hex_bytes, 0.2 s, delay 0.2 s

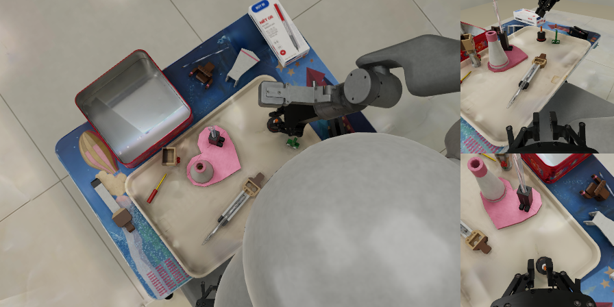R 95 1141 253, -57 82 -2, -4 0 100, 16. L -10 1178 -77, 25 34 91, 96 -1 -26, 15. Camera 1241, 0 99 16, 100 0 0

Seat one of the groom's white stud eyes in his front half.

7CA8207F080C80F7D7CA2800800800800800800CD1
